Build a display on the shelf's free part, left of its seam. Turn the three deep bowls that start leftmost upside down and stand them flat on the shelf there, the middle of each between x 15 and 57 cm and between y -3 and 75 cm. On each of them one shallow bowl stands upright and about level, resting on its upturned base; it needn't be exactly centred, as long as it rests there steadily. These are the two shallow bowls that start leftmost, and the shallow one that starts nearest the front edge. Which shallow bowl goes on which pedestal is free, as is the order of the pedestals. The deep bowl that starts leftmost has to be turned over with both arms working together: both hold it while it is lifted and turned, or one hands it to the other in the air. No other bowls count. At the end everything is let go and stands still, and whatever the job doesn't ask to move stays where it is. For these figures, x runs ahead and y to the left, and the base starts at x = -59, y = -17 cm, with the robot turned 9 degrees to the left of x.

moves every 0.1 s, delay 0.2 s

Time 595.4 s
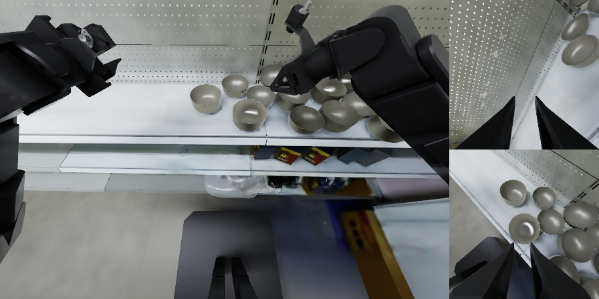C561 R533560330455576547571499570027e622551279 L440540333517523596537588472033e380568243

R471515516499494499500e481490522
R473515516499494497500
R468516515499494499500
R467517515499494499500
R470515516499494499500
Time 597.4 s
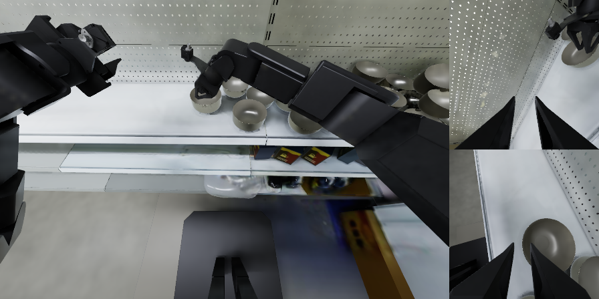C561 R478583351441578520530499595027e576550307 L440540333517523596537588472033e381568243

R492504504500499499500
R492504504
R494504505500499499500
R497503503
R500503503
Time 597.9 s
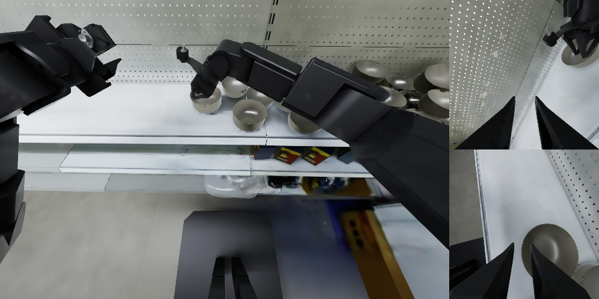C561 R474585352440578518528499596027e573549308 L440540333517523596537588472033e381568243

R500501502
R500502502
R499501502
R500502502
hold
hold
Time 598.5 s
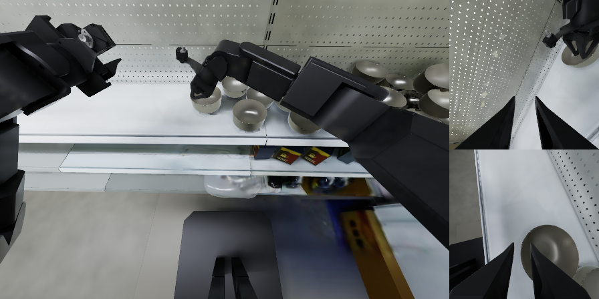C561 R474585353441579518528499596027e572549309 L440540333517523596537588472033e381568243

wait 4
R499508500
R499516501
R499530499
R500540498
R501534495497500499500
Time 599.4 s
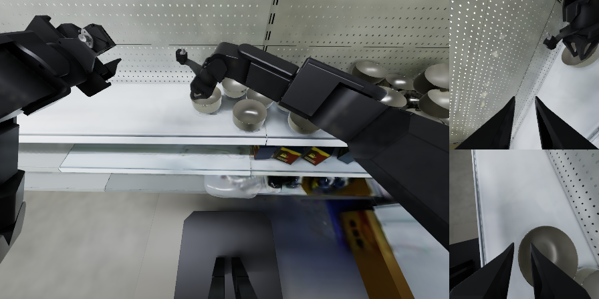C561 R473587355441578520528497596027e571550309 L440540333517523596537588472033e381568243

R501527496497501499500
R499520499
R499516497
R501514494
R501508495
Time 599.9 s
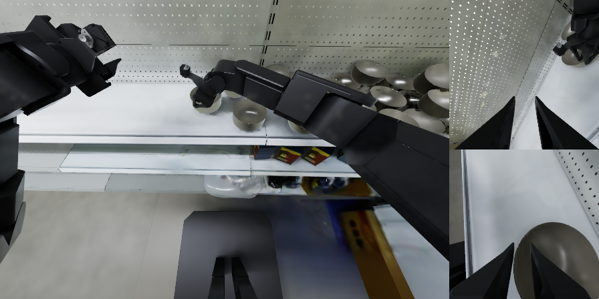C561 R473598355441578520528497596027e569553308 L440540333517523596537588472033e381568243

R501505497
R501505497
R501505497
R501503498499500501473
R501501500499500500473
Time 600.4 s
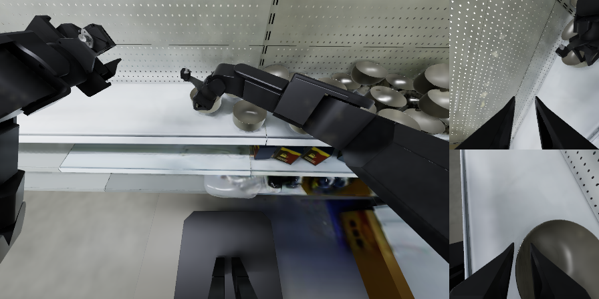C561 R473600354441579519528498596027e569554307 L440540333517523596537588472033e381568243

R501500501500500500485
R501500502500500500490
R501499501500500500490
R502500502500501500490
R501500502
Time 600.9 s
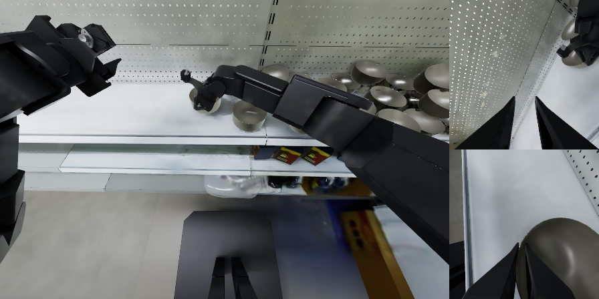C561 R473601354441578518527498596011e569555307 L440540333517523596537588472033e381568243

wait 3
R501491501
R501481500
R501468499503499500490
R502456500507498499490
R499451500508498501490e509488503
R499447500512498501490e510488502
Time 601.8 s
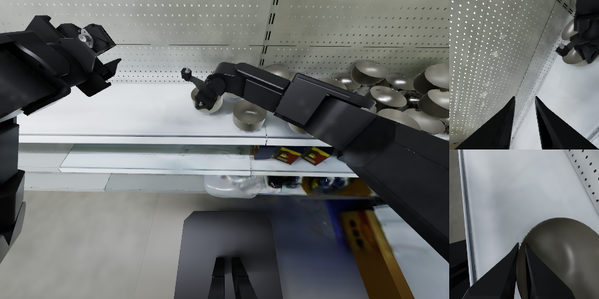C561 R475598354444581519530499595011e570554307 L440540333517523596537588472033e381568243

R501450497514498500490
R504452496514497499490
R506454499518497498490
R507459498520498497490
R507473493520497496490
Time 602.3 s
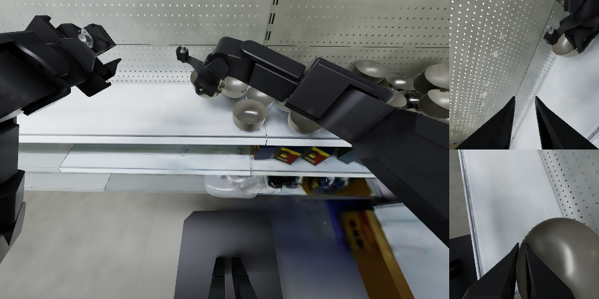C561 R478581356448579533530480593011e575549308 L440540333517523596537588472033e381568244

R506483492520497495490
R506490490519497494490 L510497503500501502500
R507491490519497494490 L520495506501503504500
R506494490516497496490e510505496 L533491510503506505500
R505495490514497496490e509507495 L539494511502506505500
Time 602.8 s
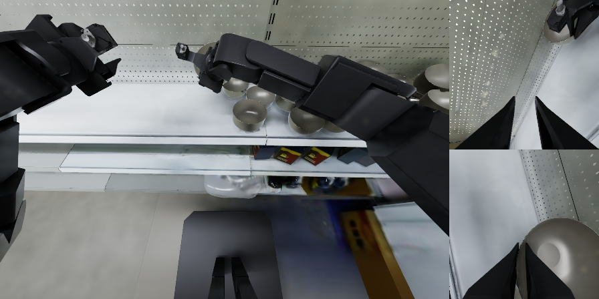C561 R484574358458568560528447580010e580546307 L441539333516524596535589472033e381568246

R503497490511497497490 L539494510502506504500
R502496490512497498490 L537493511502505504500
R504495492513498497490 L538494512501505505500
R504499490511498497490 L540492513502506504500
R504498490512498497490 L539493513502506505500
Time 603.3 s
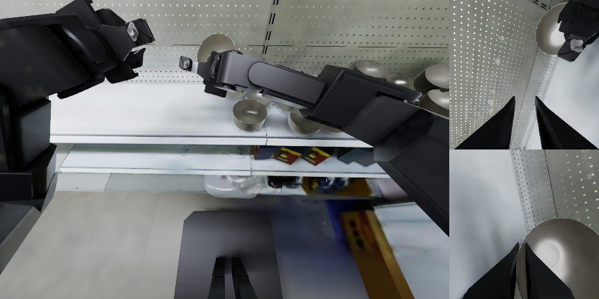C561 R489572358463555575523427564010e584548306 L457536337521522595523594473033e388567263

R505497491512498496490 L540496512501506506500
R504497491511498496490 L539495511502506505500
R504496491512498497490 L540499510502506505500
R504497491512498497490 L541506508501505505500
R505500491510498497490 L540506506501506505500
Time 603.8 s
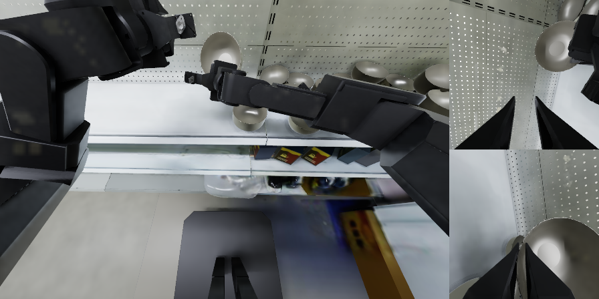C561 R493572358468539586517413546010e586550305 L473532343526520594510597476033e399565279

R503498491510498497490 L538507504501506505500
R503497492509498497490 L531507505501504505500
R501497492507498498490 L531508502500505503500
R501497492506498499490 L526506502500504503500
R500497492505498499490 L521505502501503502500
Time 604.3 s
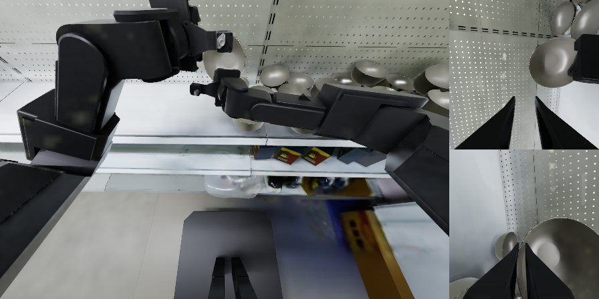C561 R496572358471525592511405529010e588551303 L488536345531520593500598479033e409566288

R500497492504498499490 L517502502501502502500
R499496493504498500490 L516504500
R499496493503498500490e504505497 L516502500500502501500
R499498493502498500490 L515502501501503501500
R500496493503498501490 L514502501
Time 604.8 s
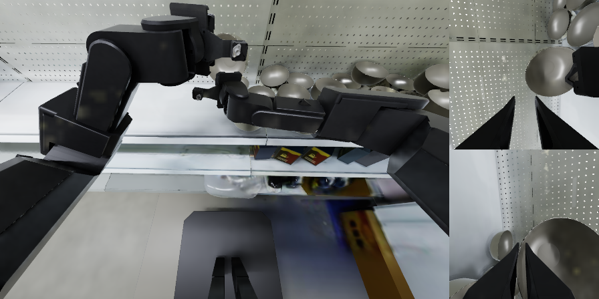C561 R497572358472519594508403522010e588552303 L494538346532521592496598479033e413566290

R500491496504499501490 L513502501500502501500
R500492496 L514501500
R498494494 L510499500
R498494494 L508499500
R498494494 L507499500
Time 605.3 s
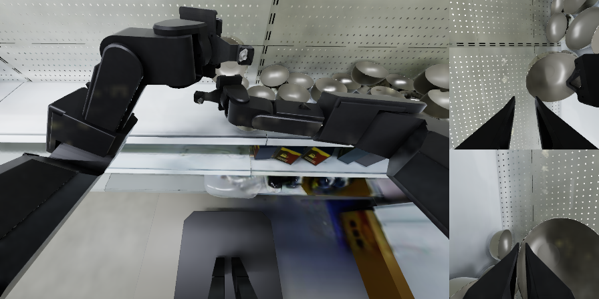C561 R498573357472516595507402519010e589553302 L498539346534521592494598480033e415566291

R498494494 L507499500
R498495496 L507499500
R498496498 L507499500
R499497499 L505499500
R499498499 L502499500
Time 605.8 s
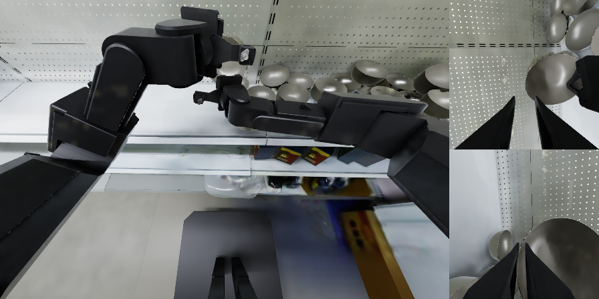C561 R498572356471516594507402519010e589553302 L499539346534521592494598480033e416566292

hold
hold
hold
hold
hold
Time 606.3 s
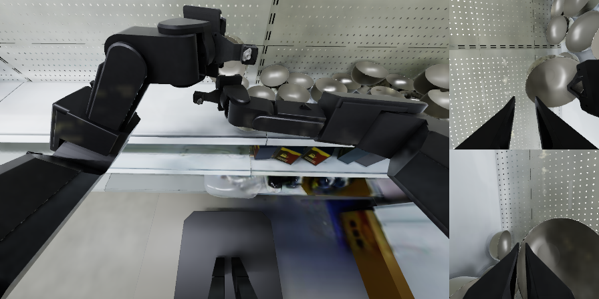C561 R497572356470515594507402518010e589553302 L500539346535520591494598480033e417566293

L502502506499499501500
L504504512
L507506518499499501500
L506508519
L505506516498499501500
L503504513
L504502512
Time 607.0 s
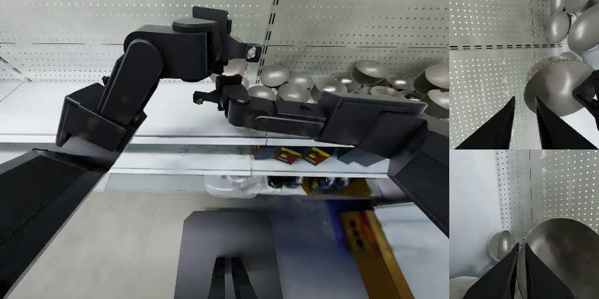C561 R497572356470515594507402518010e589553302 L502541352534522592492597479033e419565294

L503503510
L502503508
L502502507
L502501507
L502501507
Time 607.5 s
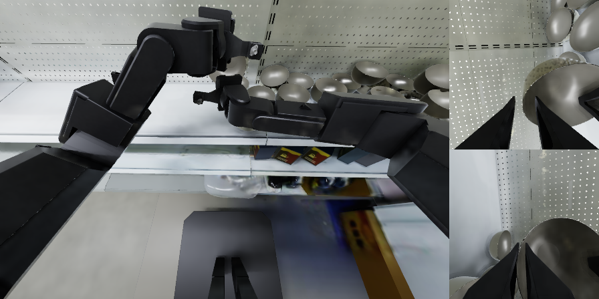C561 R497572356470515594507402518010e589553302 L504543357533523591491597478033e421564296

L502501507
L501501504500500499467
L500500502500500499467
L500500500500500500481
hold
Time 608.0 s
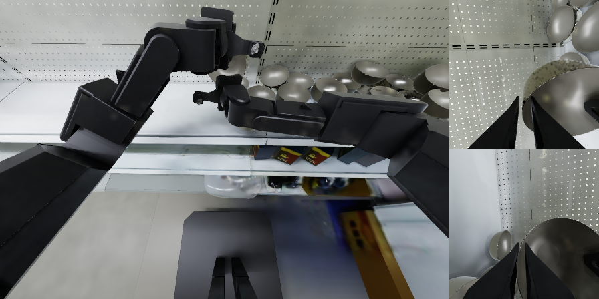C561 R498572356470515594508402518010e589553302 L505543360533523591491597478012e422564297

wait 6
R500500500500500500518
R500500500500500500518
R500500500500500500516
hold
hold
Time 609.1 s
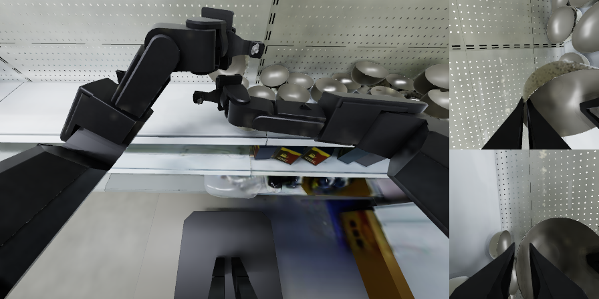C561 R497572356470515594508402518025e589553302 L505544360533523591491597478004e422564297

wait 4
R503499491
R506497482
R513498473
R521502469
R519505474
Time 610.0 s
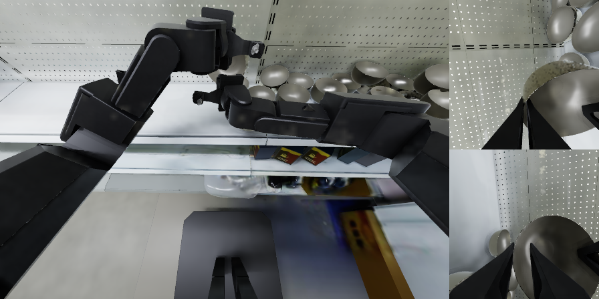C561 R499569352471514595509402517027e591553301 L505544360533523591491597478004e422564297

R520507476 L492499497503499499496
R524508476 L485498493505498499496
R530511475 L481501489505498499496
R525511478496499499500 L470502486508496499496
R517508479494498500500 L465500482510496499496
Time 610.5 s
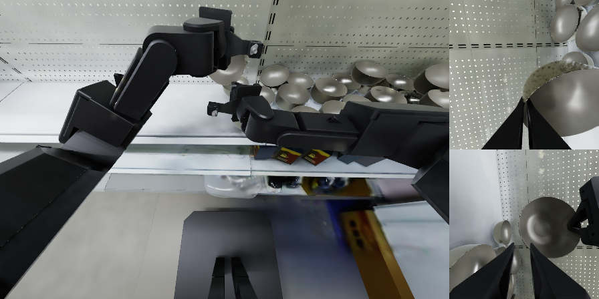C561 R510569341471513595509402516027e602554295 L503542359533519593493598482004e420565295

R514507480493498501500e518503485 L462501478510496499496
R509507486495499501500e512505488 L475499485507497499496
R506506493493500502500 L476497485507498499496
R502504497490498502500 L470493484511497498496
R503501498490498503500 L460499479511495499496
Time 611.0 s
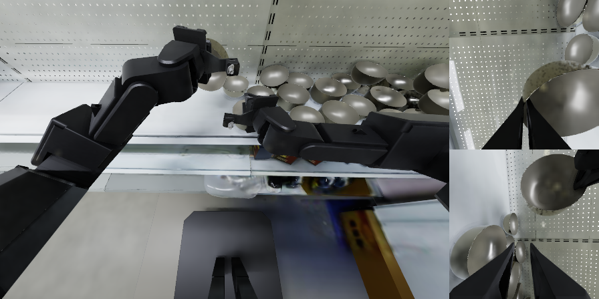C561 R517573334469521593509404525027e611554289 L490543352527505596496600496004e408570284

R505497501495500501500 L470504485506496500496
R504496502495499501500 L474499484507497499496
R502499501491498503500 L469492483512496498496
R505498502490499503500 L461500479510495499496
R504497503495500501500 L474505486505497500496
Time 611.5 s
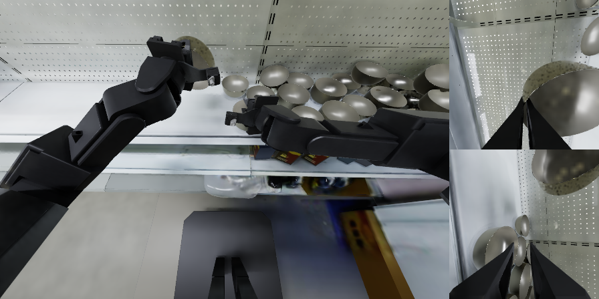C561 R517576332464536586511410543027e613552288 L477541345522486597500599514004e398572272

R503497503494500501500 L478508488508497500496
R502501501488498503500 L475511487514496498496
R504497504491499503500 L473529490506495500496
R507498507493501502500 L477538497504494501496
R504502504490500502500 L481532498510494500496
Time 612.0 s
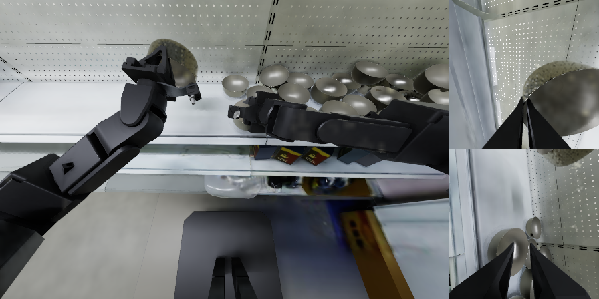C561 R517578330459550576514421560027e615548288 L466543337516467593503594533004e391575257

R506502506490500501500 L484543499508495499496
R508499511495502500500 L490539503501496499496
R508500511494502501500e504498497 L492535503502496499496
R506504507490500502500e504498497 L491530498509496498496
R508504510490501502500 L488545499507495498496
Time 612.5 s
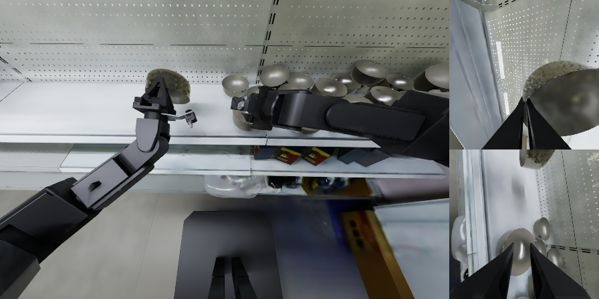C561 R516579329454560565514432572027e616545287 L459557335509453588501588548004e392582246

R509506510493502500500 L489538502502495500496
R508502511493502500500 L489531504502495500496
R506502508490501502500 L490521500506497499496
R508501511491502502500 L491528503503497499496
R509501511495503500500 L493522502501497500496
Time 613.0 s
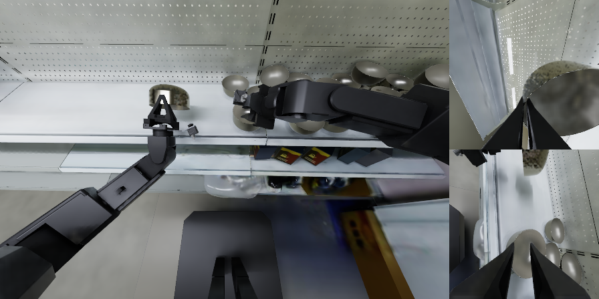C561 R516581327449569551513447584027e617544287 L456570333504440580502580560004e398589243

R508501511494502500500 L494517503
R506502507490500502500 L497513501
R508502512491501502500 L498513502
R508501512494503500500 L498511502
R508502511492503500500 L498508501
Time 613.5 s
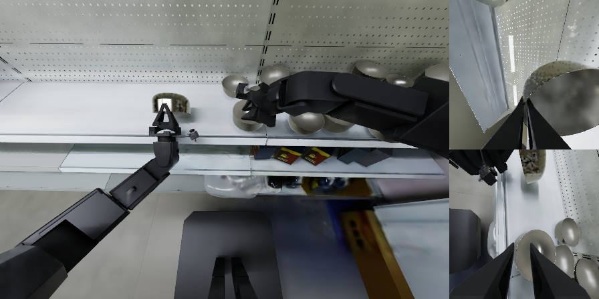C561 R516583327445575538512463592027e618542287 L454578334501438579502579562004e402592243

R505503507488500503500 L498507500
R506502512490501502500 L499507500
R507503513488502502500 L499505500
R505503509485500503500 L499502500
R504504512488501502500
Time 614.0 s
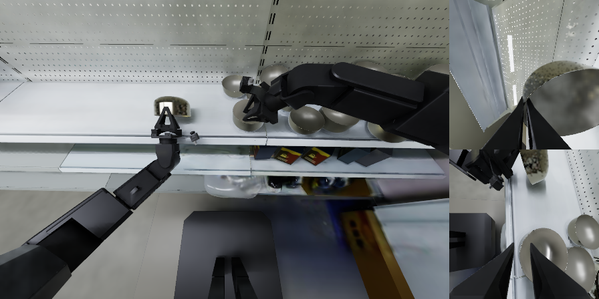C561 R517584326441578521511482598027e618541288 L454581335501439579501579561004e403593243

R503504511491501501500e494503504
R502503508495501500500e496504503
R501501509
R500503504
R500504503
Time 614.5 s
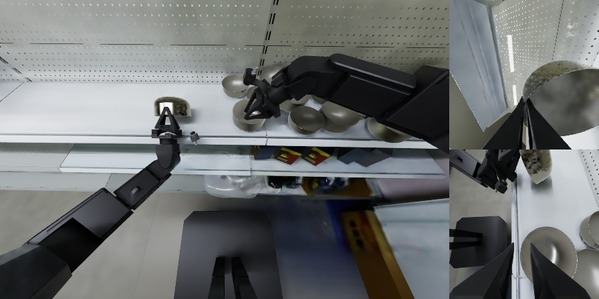C561 R518585328439579508509497600027e617540289 L453582335501439579501579561004e403593243

R500503503
R500503502
R500501501
hold
hold
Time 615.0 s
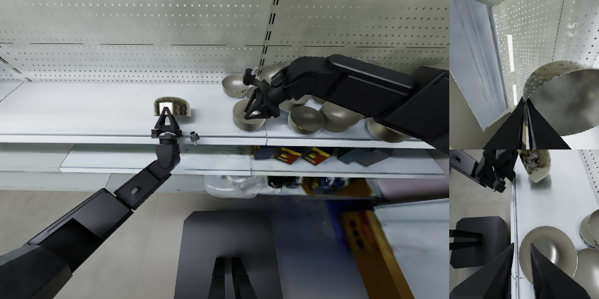C561 R519585328439579508510498599027e616541289 L453582335501439579501579561004e403593243

hold
R500509500 L500499499496500500514
R500516500 L500499498492500500508
R501529499 L499496495487501500520
R501536498 L498495493484502501513
R501535497 L500491494483503501520
R502529497 L505491497482503500513
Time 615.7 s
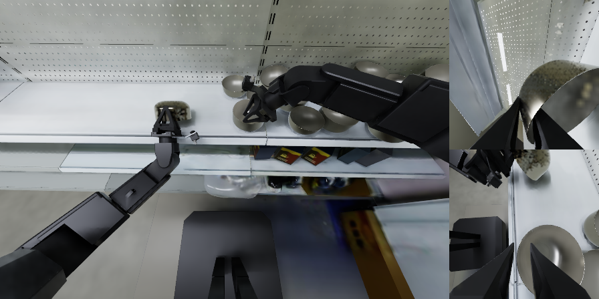C561 R518592329438578509511497599027e615544289 L453583336499452587500587548021e401592241

R501515499 L506490500483503500520
R502507499 L505490503483503500514
R501503498 L503490507484503500521
R501503498 L502488510485503501514
R501503498 L501494513484502501520
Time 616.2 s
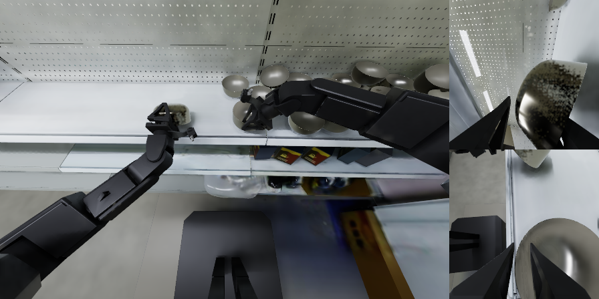C561 R518600329438578509512498599027e614548288 L453585338500487599501599513052e393585241

R501503498 L499494515485501501513
R501502498500499499473 L497496517484500501519
R501501499500499500473 L497498517484500501513
R501500500501500500486 L497502518484500501521
R501500501501500500491 L497508518484500501515
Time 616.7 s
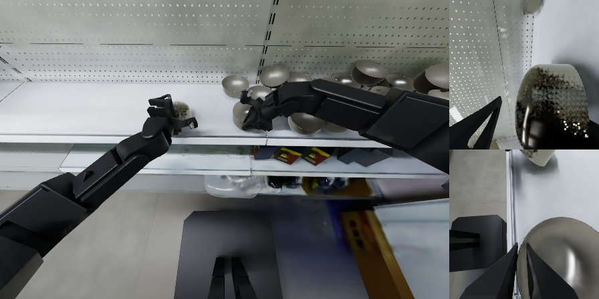C561 R518601328438578508511499599012e614548288 L454588344502522598501598478082e392580250

R501500500500500500491 L497513517484500501508
R501500499500500500491 L498516515483500501500
R501490500 L497511503488499501500
R500481499 L497505494493499500500
R498468502503500499491 L500504481496500500500
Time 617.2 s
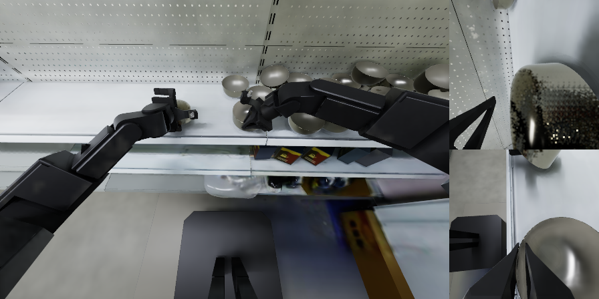C561 R518601329439578508511498599010e614548288 L454595350502550587499587450099e393577259

R495455506508500500491 L500502475
R493454506509499501491e504488501 L501502474
R492455507511499501491e502491501 L497499475
R489455509513501501491 L495496475
R488454509514500500491 L497497474
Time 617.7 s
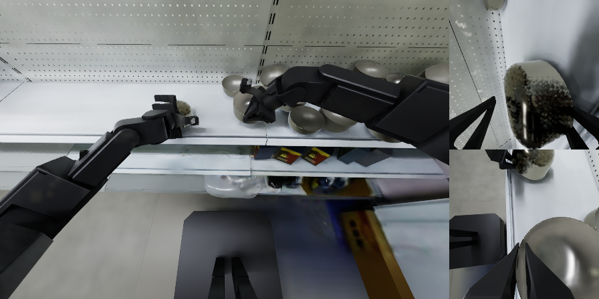C561 R518590330442581513512493599010e615544289 L455597342501554584500584446099e392578255

R484455510518499499491 L497492471502504500500
R481461511521500498491 L497485469505506500500
R479472507520499499491 L495476472510509501500
R480481507520499498491 L498471478513511501500
R483488506518500498491 L496466486510509501500
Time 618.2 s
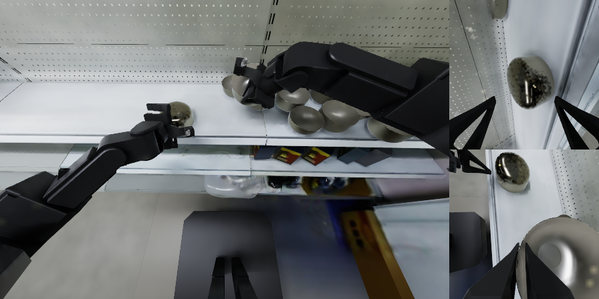C561 R515577337449578537516467593010e613540292 L454594331506549587499587451099e387576246

R483493503516499498491 L497464493507509501500
R486495498511498499491 L497468498506507500500
R487498497509498499491e491512503 L496466503506504501500
R489496501511500498491e491512503 L498464506504504501500
R486496501510500500491 L497457509505505500500
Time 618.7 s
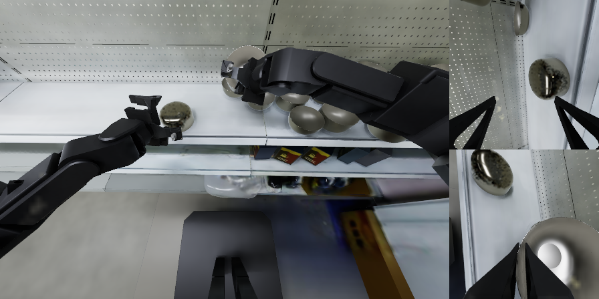C561 R511573344455567559516440579010e608542295 L454579327519535592495594466099e379567241

R487492499508498501491 L495468506505503501500
R489494499508499500491 L495472504503503502500
R489496501511500498491 L498469504503505501500
R486497500510499499491 L494455509507504501500
R488498497507498500491 L495471505503502502500
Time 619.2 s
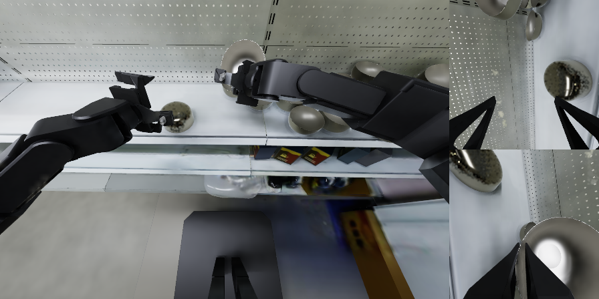C561 R508573347460557572516427566010e605546296 L454565330526530592495595471099e377561244

R491498500508500499491 L497472505503502502500
R490496504511501498491 L499468506503504501500
R486498504511500498491 L496459510505503501500
R486499506513500498491 L505466512504502501460
R490501510514502497491 L516474513502501501460
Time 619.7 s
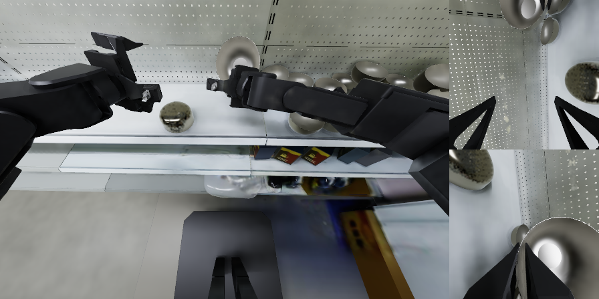C561 R504572349463544582513415551010e600549298 L455548334533523592494597478099e376556250

R492503508509502498491 L521484509501503499460
R491502506507501499491 L530497506500503499469
R494498508510502498491 L531506507498500501485
R493500508510502498491 L544502507498503500500
R493501504506501499491e491510500 L529501504499503501500
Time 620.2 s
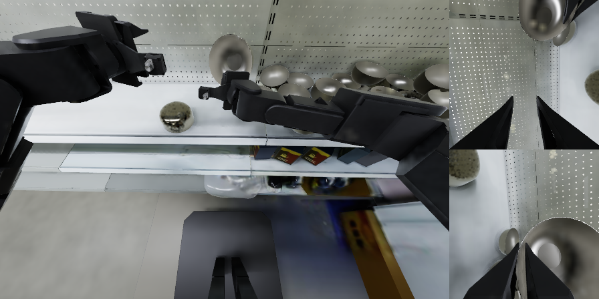C561 R501571353467527590510406532010e595553300 L462538338532519593494598482036e382556262

R495502503504501499491 L527503504
R497498505505501500491 L530505507
R495494507506501500491 L543502508
R496495505504501500491 L530502505
R497497502 L525504505
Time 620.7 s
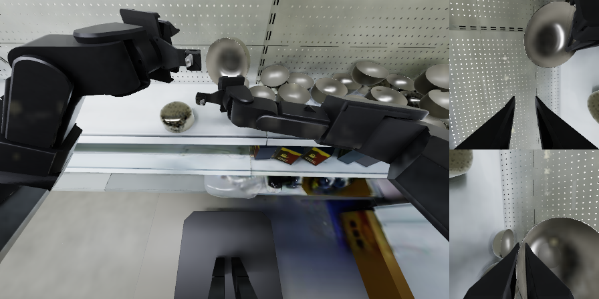C561 R499573355470518594507402521010e591556300 L478538341534519592494598482033e394562277

R498497501 L524503507
R499497501 L532502505
R498497501 L525503504
R499497501 L517504504
R498497501 L514503503
